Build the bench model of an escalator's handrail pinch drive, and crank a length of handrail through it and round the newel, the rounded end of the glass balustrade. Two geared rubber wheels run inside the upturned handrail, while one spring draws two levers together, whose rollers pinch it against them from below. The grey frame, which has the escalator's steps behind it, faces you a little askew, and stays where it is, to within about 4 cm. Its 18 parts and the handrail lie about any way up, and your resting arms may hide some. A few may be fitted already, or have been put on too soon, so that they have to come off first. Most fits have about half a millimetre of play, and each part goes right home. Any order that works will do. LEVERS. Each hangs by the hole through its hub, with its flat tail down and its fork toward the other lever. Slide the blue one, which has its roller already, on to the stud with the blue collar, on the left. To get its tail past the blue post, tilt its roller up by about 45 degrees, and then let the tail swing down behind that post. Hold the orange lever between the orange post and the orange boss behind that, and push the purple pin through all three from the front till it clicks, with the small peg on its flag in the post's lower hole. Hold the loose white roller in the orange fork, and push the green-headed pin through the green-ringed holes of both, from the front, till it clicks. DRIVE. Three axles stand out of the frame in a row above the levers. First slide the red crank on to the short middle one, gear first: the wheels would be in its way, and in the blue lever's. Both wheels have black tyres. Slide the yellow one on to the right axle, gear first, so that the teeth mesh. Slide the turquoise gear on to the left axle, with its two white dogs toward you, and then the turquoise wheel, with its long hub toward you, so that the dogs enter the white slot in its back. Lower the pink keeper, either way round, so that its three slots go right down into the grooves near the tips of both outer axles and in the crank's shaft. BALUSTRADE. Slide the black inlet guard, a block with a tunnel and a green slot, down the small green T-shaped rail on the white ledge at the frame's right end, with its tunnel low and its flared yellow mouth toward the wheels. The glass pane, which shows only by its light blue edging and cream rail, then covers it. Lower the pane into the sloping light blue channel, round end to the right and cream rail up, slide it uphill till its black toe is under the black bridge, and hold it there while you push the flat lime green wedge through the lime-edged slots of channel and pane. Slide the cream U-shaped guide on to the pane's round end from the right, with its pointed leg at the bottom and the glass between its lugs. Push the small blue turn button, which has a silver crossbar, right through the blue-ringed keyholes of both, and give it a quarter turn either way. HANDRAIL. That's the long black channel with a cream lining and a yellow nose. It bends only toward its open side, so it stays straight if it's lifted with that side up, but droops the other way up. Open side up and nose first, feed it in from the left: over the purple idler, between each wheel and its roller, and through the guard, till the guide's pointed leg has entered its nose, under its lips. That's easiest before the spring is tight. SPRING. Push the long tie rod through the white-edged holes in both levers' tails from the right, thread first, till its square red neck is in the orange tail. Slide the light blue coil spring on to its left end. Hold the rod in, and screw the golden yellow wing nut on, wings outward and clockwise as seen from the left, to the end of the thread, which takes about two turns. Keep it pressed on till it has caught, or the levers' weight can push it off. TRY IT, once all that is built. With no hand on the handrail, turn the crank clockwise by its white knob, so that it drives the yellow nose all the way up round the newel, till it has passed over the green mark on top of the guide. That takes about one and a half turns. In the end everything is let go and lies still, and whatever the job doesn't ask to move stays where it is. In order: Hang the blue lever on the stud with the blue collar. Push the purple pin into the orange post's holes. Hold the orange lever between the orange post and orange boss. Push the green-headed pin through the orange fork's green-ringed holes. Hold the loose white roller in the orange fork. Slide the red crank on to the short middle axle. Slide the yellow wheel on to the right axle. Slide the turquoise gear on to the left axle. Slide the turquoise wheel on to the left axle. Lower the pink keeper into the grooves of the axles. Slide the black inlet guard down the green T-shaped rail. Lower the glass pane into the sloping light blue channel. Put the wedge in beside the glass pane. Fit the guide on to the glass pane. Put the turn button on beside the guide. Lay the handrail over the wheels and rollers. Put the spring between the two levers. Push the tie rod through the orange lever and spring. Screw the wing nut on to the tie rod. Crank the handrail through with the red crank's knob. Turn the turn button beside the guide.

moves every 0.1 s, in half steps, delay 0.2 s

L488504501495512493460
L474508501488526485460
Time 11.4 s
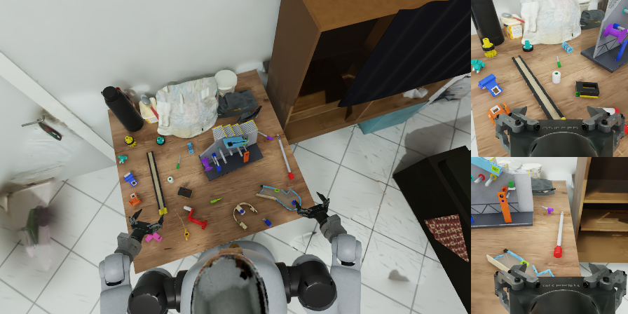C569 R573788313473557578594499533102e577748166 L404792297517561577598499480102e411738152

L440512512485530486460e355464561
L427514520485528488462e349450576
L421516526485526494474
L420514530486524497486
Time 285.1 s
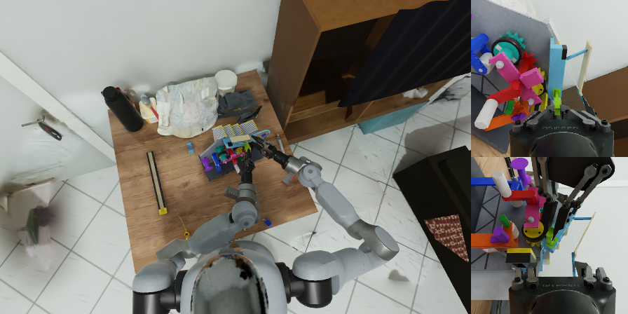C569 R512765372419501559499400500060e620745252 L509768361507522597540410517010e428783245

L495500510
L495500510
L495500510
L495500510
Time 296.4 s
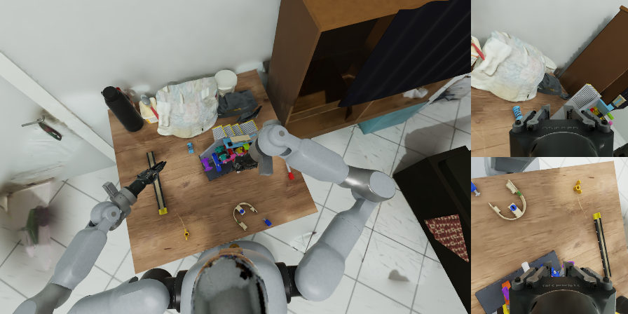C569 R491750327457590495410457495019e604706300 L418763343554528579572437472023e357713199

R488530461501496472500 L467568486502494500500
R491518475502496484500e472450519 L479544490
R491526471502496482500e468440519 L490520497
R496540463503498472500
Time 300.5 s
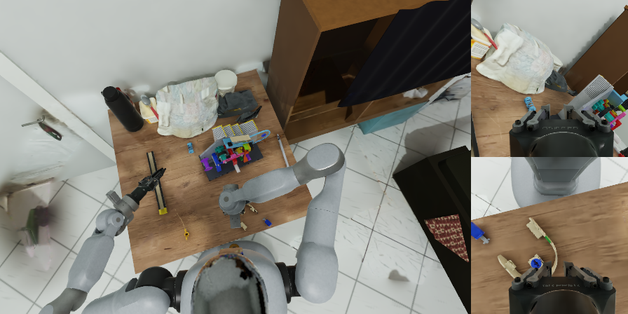C569 R492808295499600500400499492019e570694317 L415775341554525580571436472023e362726195

R500516500
R500514500
R500510500e504520498
R500510500e506522499
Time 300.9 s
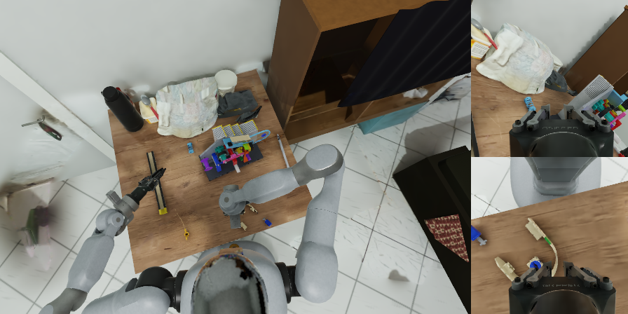C569 R492811295499600500400499492019e571697317 L415775341554525580571436472023e362726195

R500512500
R500510500
R500506500498500500480
R500502500500500500480
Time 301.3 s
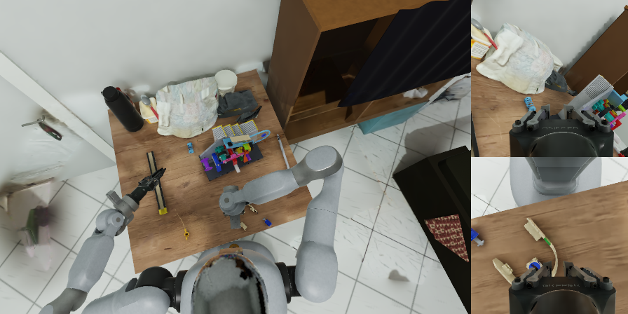C569 R492813295499600500400499492019e571700317 L415775341554525580571436472023e362726195

R500502502500500500489
hold
hold
hold
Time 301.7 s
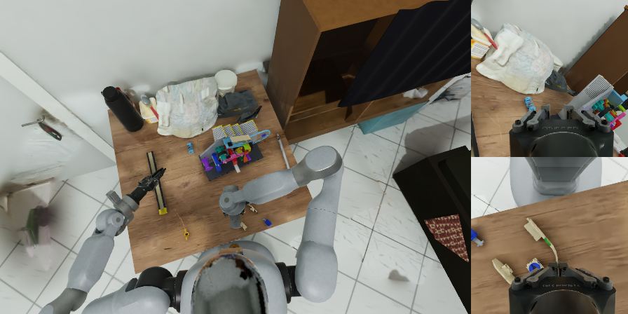C569 R492813295499600500400499492003e571700317 L415775341554525580571436472023e362726195

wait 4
R500486500
R500470500
R510434517503502506498
R523408533505506513498
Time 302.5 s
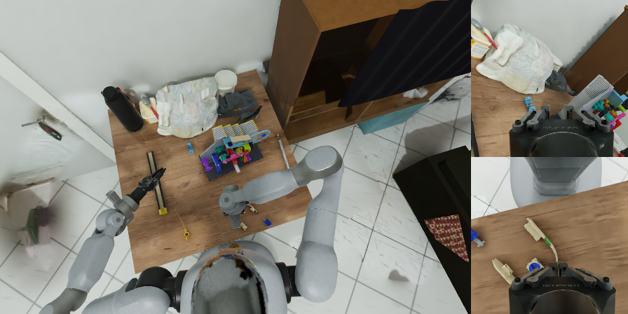C569 R492812294500600499400500492003e573699317 L415775341554525580571436472023e362726195

R533414548508512523498
R535434552509516531498
R539450550509520533498
R539454550509520533498
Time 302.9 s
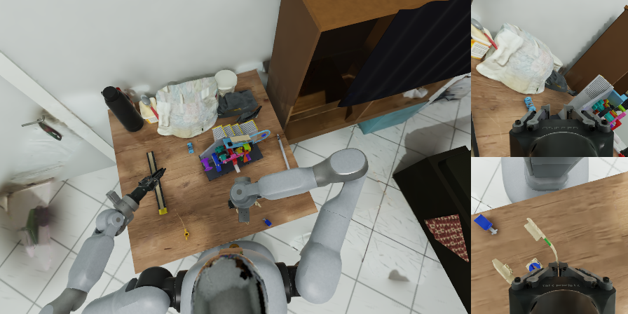C569 R498796303485599504401485499003e592692307 L415775341554525580571436472023e362726195

R541458551509518533498e623520386
R541462551509520533498e609526381
R525476531504514521498
R527478531504514521498
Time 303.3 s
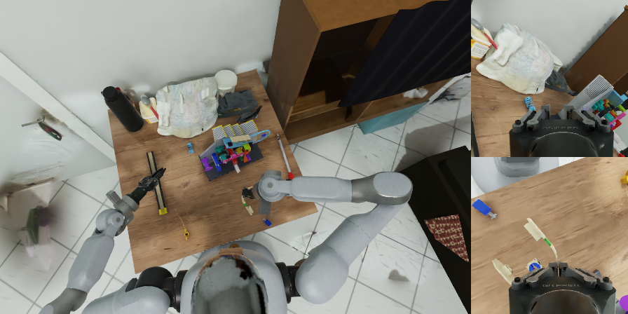C569 R504789313465593512407464508003e614693290 L415775341554525580571436472023e362726195

R529470545507516527498
R530480535504514519498
R528480537504514519498
R531474548505516527498
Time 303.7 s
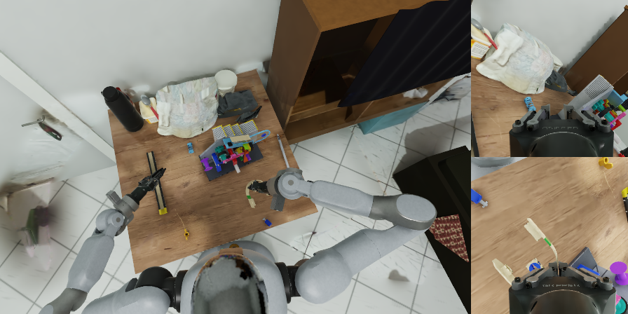C569 R509784320452586519416449516003e626696273 L415775341554525580571436472023e362726195

R532482540504514519498
R534482540504516519498
R533474548505518527498
R534484542502516518498
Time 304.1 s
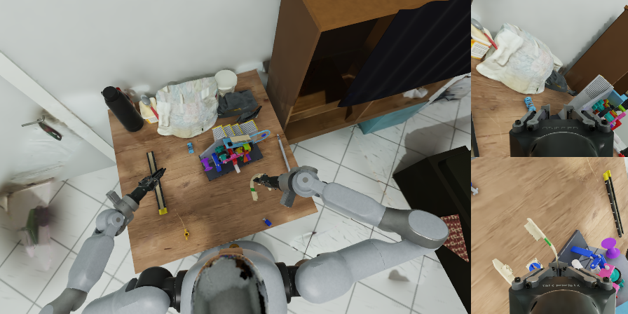C569 R514780328442577527426436522003e631698261 L415775341554525580571436472023e362726195

R534486542502514518498
R533476550505518525498
R536486542502516516498
R532488538502516518498
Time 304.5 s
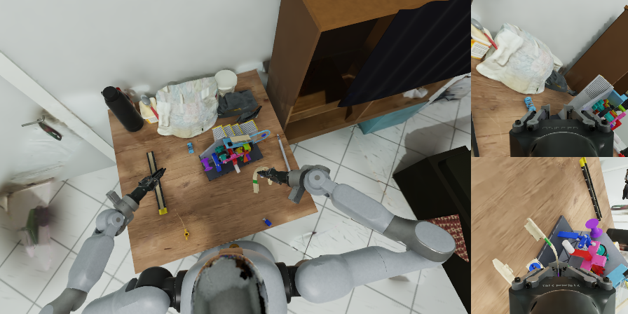C569 R520775336433565535440424527003e634699252 L415775341554525580571436472023e362726195

R535478550503518526498
R534490538500516518498
R534490540502516518498
R533480550503520525498
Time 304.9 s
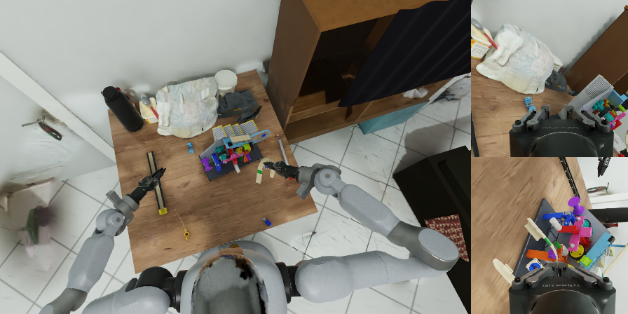C569 R527771345429554545456416532003e635699247 L415775341554525580571436472023e362726195

R534492538500516516498
R532490538500516518498
R535480550501520526498
R530492537500514516498
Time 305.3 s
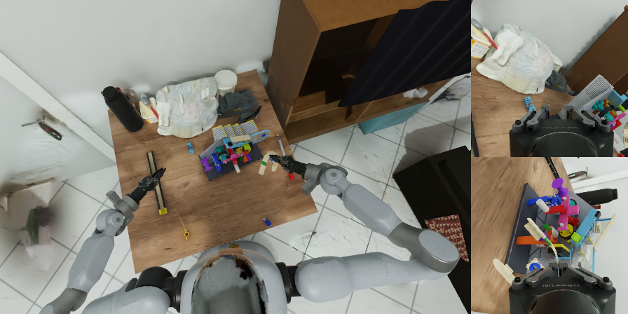C569 R532768354427543554473410535003e635700246 L415775341554525580571436472023e362726195

R526494535500514516498
R531482548501520526498
R542486557501524530498
R542488557499524530498
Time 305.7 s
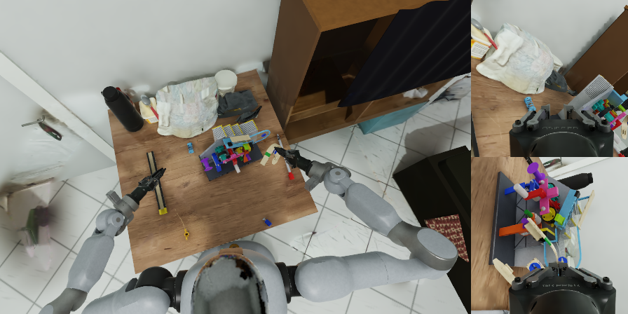C569 R539765362429531563492407536003e635700247 L415775341554525580571436472023e362726195

R539490552497524528498
R535488552499524528498e496518520
R533490550499526528498e494520521
R531492548499524528498
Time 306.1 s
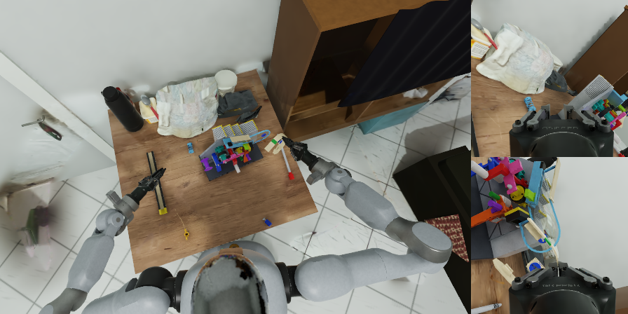C569 R548761375437514577522409535003e634702251 L415775341554525580571436472023e362726195

R515494528498512518498
R512494523499510514498
R515490526500514516498
R513494526498514516498
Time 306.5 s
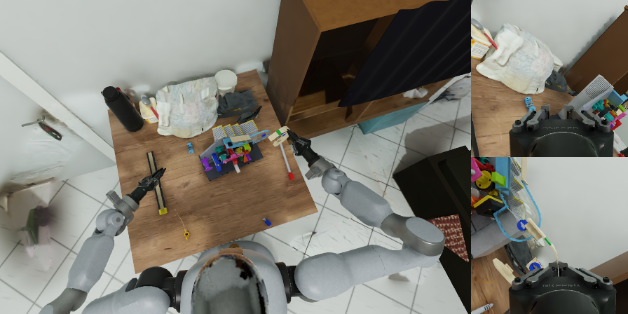C569 R553760382446507584539414533003e633704255 L415775341554525580571436472023e362726195

R510496519499510512498
R504494519501508510498
R500496516499506510498
R499498514499506508498
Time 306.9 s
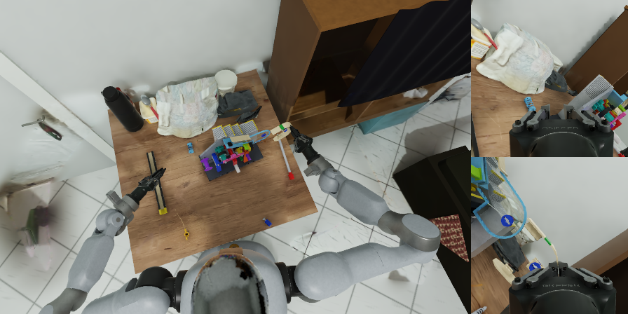C569 R557760387454502589551419529003e632706258 L415775341554525580571436472023e362726195

R501496514501506508498
R499498512499506508498
R499496512499506508498
R499494510499504506498
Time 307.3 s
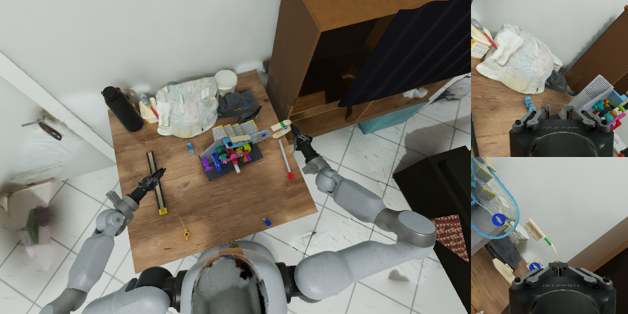C569 R557760389457501590556422527003e631707260 L415775341554525580571436472023e362726195

R496496504
R498496502
R496496502
R496496502
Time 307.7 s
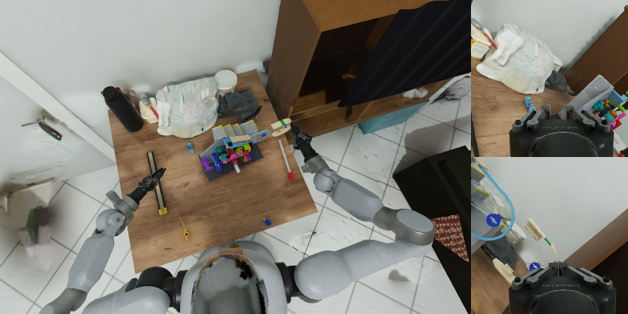C569 R557760390460500591559424526003e631707261 L415775341554525580571436472023e362726195

R496496500
hold
hold
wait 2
R498500498
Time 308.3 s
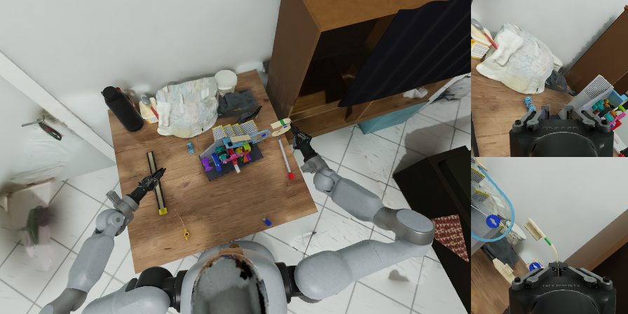C569 R557759390459500591559424526003e631708261 L415775341554525580571436472023e362726195

R497502494
R493502493
R491502493
R488500495
R487500495
R487502495
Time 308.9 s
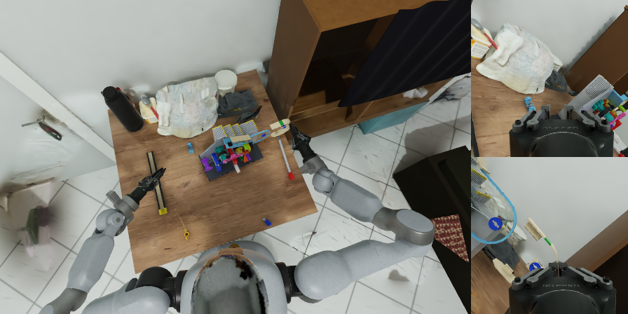C569 R556759389460500591559424526003e631708261 L415775341554525580571436472023e362726195

R487502493
R487502493
R487502493
R487502495
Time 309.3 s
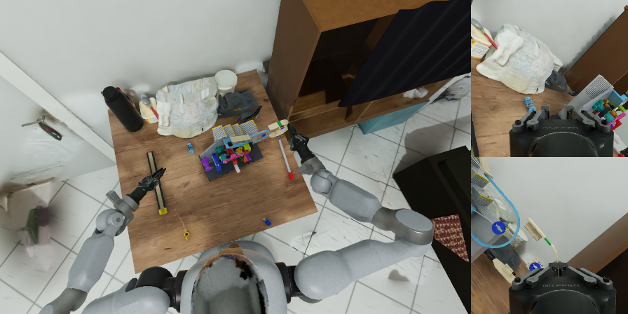C569 R554759388460500591559424526003e630708262 L415775341554525580571436472023e362726195

R487502493
R487502493
R485502492
R490502495
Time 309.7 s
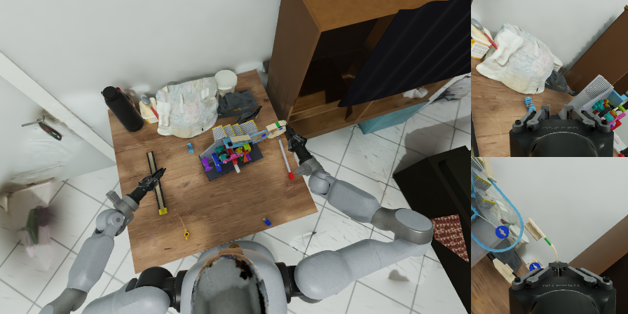C569 R551759387460500591559424526003e630708262 L415775341554525580571436472023e362726195

R494502497
hold
hold
hold
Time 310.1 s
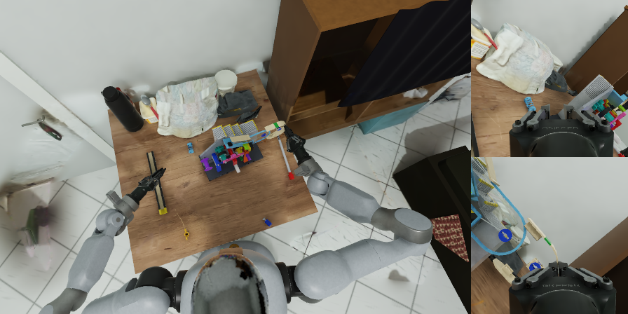C569 R550759387459500591559424526003e630708262 L415775341554525580571436472023e362726195

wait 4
R492500497
R483500492
R473500487
R473500487
R473500489
R475500489
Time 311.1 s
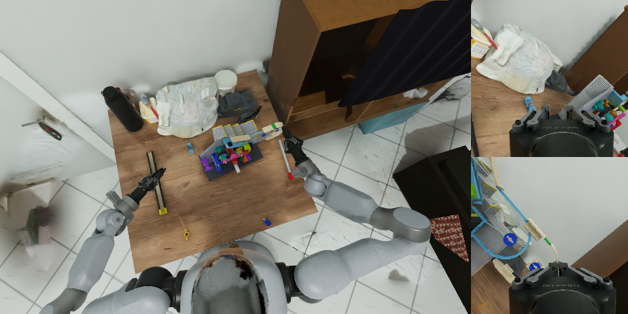C569 R547759385460500592559424526003e630709263 L415775341554525580571436472023e362726195

R473500487
R473500487
R473500487
R473500487
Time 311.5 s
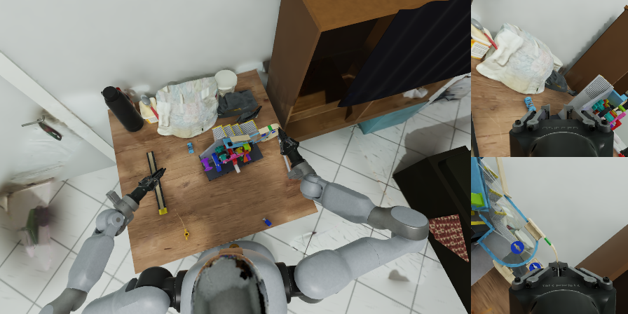C569 R542760383460500592559424526003e629710265 L415775341554525580571436472023e362726195

R473500487
R473500489
R483500492
R485500492
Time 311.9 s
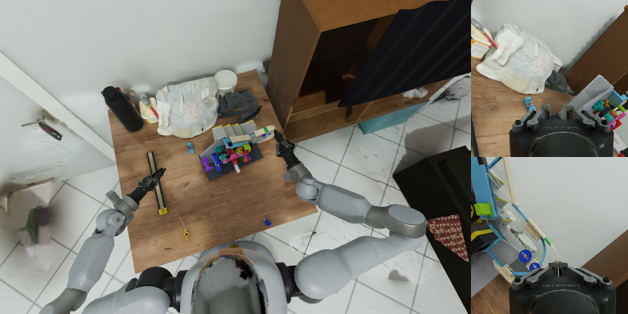C569 R538760381460500592559424526003e628710266 L415775341554525580571436472023e362726195

R487500495
R483500492
R490498495
R492500495
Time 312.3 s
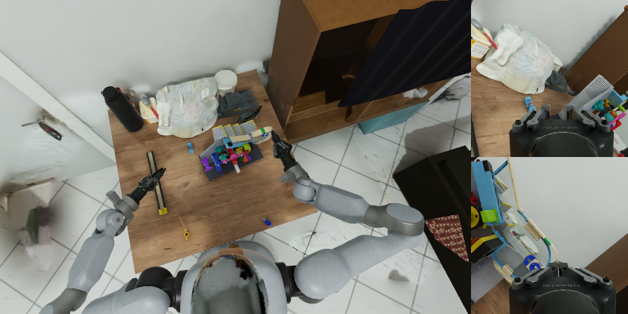C569 R535760380460500591559424526003e628711267 L415775341554525580571436472023e362726195

R492500497
R490500495
R490500495
R492500497
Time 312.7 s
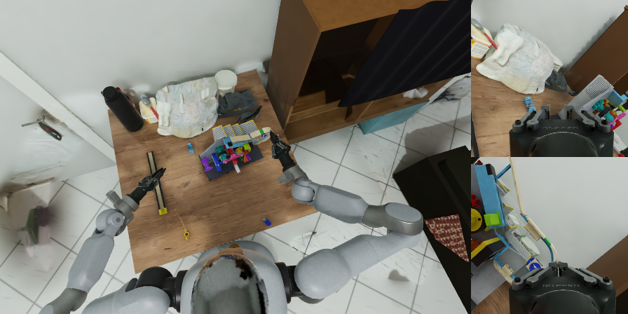C569 R533760379460500591559424526003e627711268 L415775341554525580571436472023e362726195

R490500497
R494500497
R496500498
hold
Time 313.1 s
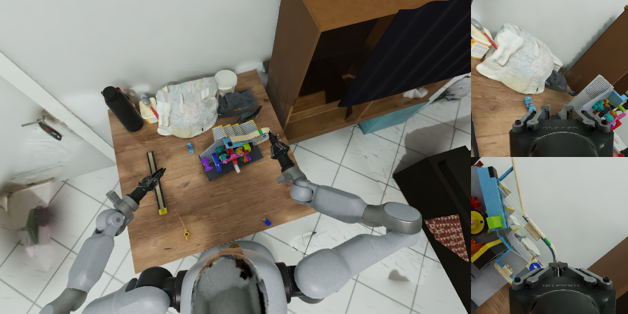C569 R532760379460500592559424526003e627712269 L415775341554525580571436472023e362726195

hold
hold
R498500498502498502515
R498498498502498502515
R500502500500500500512
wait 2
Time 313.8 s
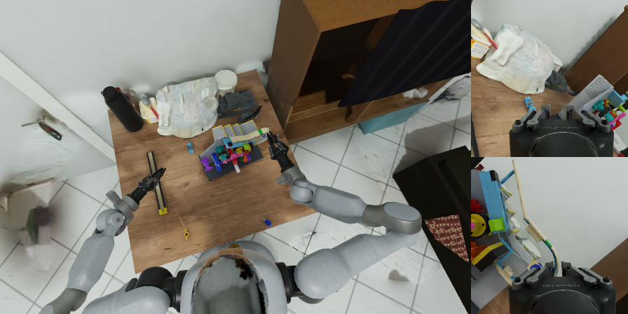C569 R532760378459499591560424526014e627712269 L415775341554525580571436472023e362726195

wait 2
R507498491
R512498481500502498500
R523502456
R527504436
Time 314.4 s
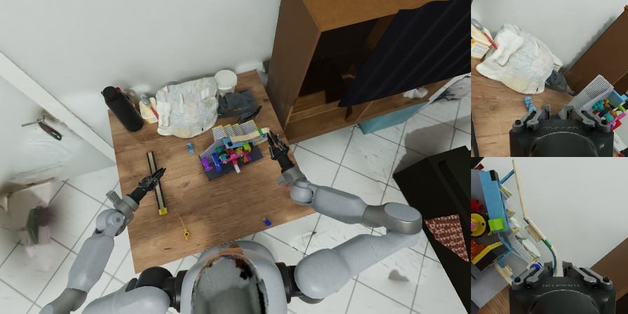C569 R532759377459499591559424526016e628712267 L415775341554525580571436472023e362726195

R526506444
R512516445494500501518
R505524438492500501518
R502534428490500501513
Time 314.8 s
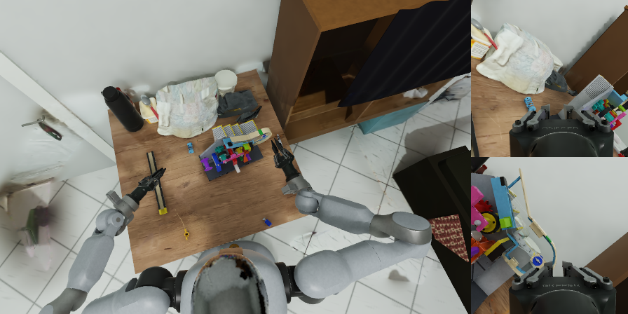C569 R537760367460499592559423526018e631709260 L415775341554525580571436472023e362726195

R501524454
R499526456490500501500
R500532446488502501500
R499542432484502500500
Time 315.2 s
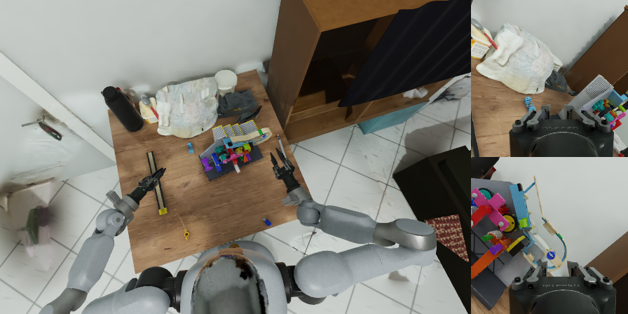C569 R537765357460504591560425530034e632708255 L415775341554525580571436472023e362726195

R497528453488500501500
R499526456488500503500
R500534446483500504500
R499544432479500504500
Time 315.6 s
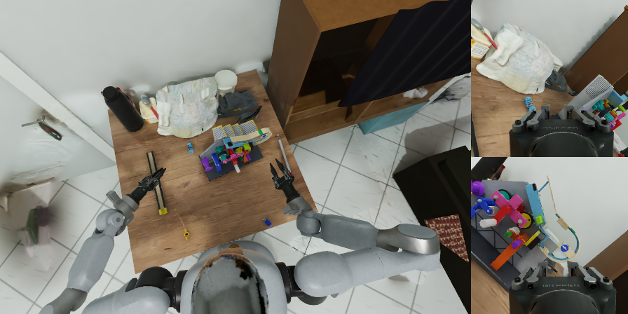C569 R536771347460512591560428536034e633707251 L415775341554525580571436472023e362726195

R499528454486500502500
R499528454485500504500
R500534444483502506500
R499544432479500506500
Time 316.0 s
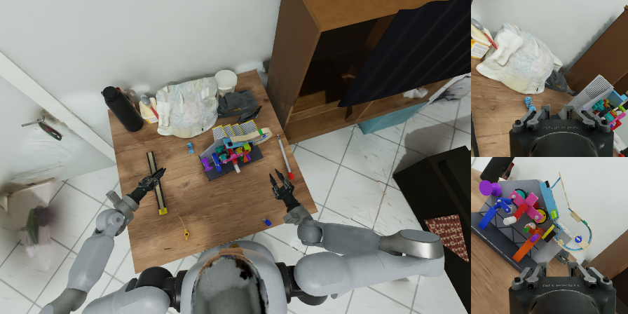C569 R536777336460520589562434543034e634706248 L415775341554525580571436472023e362726195

R499528454485500504500
R501526456485500504500
R500532444481500508500
R501542432477500510500
